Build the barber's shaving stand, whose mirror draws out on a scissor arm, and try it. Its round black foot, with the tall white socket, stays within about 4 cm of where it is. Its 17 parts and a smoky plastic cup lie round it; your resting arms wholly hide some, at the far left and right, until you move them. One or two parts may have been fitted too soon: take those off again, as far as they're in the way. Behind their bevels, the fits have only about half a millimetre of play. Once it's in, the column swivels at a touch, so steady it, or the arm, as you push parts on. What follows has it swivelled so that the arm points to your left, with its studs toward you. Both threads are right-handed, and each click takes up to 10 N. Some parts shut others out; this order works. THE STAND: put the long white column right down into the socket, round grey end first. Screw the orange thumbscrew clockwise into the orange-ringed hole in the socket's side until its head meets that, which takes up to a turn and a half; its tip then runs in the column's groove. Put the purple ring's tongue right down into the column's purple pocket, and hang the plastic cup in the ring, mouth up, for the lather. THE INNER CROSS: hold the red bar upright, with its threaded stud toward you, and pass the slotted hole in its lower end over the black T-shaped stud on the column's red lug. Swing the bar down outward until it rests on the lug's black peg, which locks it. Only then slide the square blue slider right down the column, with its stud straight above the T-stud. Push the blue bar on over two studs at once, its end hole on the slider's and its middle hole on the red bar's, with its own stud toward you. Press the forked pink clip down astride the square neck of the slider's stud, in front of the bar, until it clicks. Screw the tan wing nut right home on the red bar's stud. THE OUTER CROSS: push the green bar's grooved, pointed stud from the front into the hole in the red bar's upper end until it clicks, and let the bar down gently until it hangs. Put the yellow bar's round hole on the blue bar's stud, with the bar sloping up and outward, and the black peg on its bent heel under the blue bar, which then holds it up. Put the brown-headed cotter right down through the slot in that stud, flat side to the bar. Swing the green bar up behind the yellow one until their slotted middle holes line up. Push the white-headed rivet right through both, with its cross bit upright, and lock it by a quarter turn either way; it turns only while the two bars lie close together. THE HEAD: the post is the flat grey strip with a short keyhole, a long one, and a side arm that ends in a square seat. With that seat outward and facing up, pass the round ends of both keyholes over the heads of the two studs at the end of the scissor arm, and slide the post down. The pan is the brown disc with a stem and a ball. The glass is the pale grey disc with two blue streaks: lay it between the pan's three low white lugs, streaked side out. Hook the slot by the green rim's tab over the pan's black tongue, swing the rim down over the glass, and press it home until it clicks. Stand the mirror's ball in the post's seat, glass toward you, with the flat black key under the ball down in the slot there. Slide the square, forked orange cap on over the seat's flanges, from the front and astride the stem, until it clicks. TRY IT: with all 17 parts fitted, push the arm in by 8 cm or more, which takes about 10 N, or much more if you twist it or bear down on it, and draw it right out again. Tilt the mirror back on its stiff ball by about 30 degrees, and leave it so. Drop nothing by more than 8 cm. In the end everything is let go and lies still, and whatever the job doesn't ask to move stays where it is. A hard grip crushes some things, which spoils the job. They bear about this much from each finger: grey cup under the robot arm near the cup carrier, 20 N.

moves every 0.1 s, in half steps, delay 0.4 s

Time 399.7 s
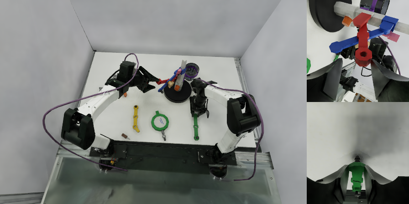C562 R564725353500600500600500499028 L502676380569551550542414530051

L511486511506498498500
L509484510506498498500
L509484510506498498500
L509484510508500498500
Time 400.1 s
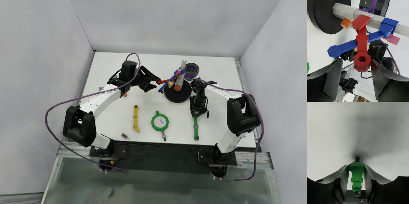C562 R564725353500600500600500499028 L504677382570551550542414530051

L507484510508500498500
L506486508506500498500
L504490506
L502494502
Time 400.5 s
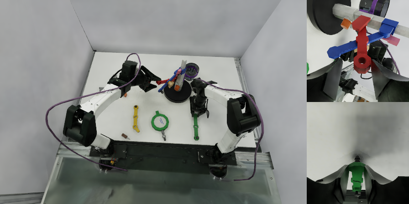C562 R564725353500600500600500499028 L504677382569551551542414530051

hold
hold
L500502500500500500460
L500502500500500500460
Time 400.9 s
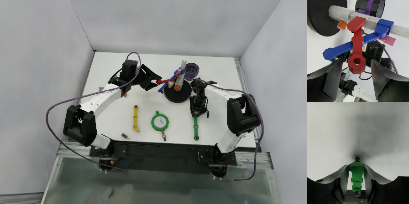C562 R564725353500600500600500499028 L505675383570549552541413527051

L500502500500500500460
L500502500500500500473
L500502500500500500473
L500502500500500500473
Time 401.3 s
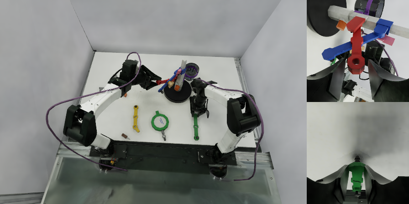C562 R564725353500600500600500499028 L505675383570549552541413527035

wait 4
R500482494
R499464486
R499438476
R500420464
R498436466
R486442473502502502490
